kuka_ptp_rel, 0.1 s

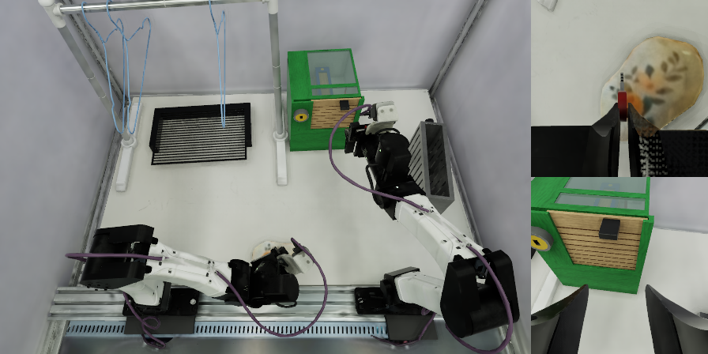R joints 14 66 38 21 5 1, 392 -226 242, 98 16 -13, 16 -99 -2, 56. L joints -92 90 41 -12 -48 -15, 108 5 66, 72 -37 -59, -68 -55 -48, 8. Camera -174 -13 980, 50 4 -87, 0 -100 -4

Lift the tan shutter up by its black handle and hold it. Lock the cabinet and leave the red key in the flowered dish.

R: GRIP(55.6)
L: PTP_REL {A1 -0.01, A2 0.49, A3 -0.30, A4 0.74, A5 -0.02, A6 -0.02}
L: GRIP(0.0)
